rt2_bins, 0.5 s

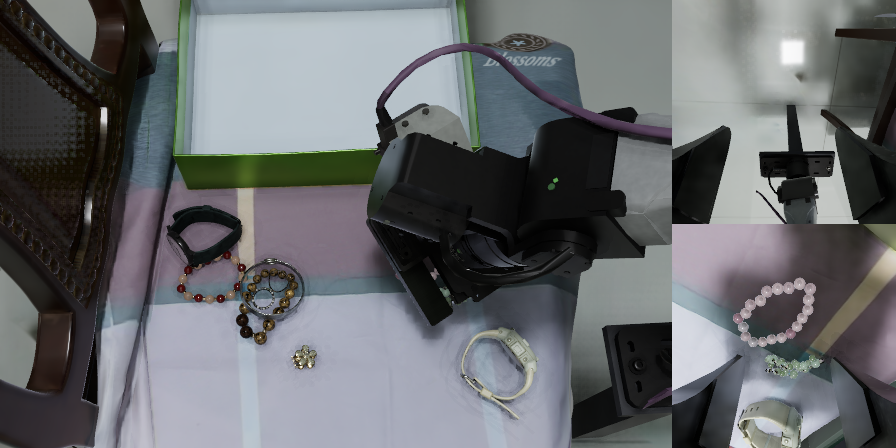R 91 -159 26, 29 19 -94, 51 -86 -1, 70. L 277 440 300, 45 -2 -89, 0 -100 2, 87. Camera -115 -40 698, 36 -2 -93, -5 -100 0

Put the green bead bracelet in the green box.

0 128 129 127 129 128 128 50 128 128 128 128 128 128 0
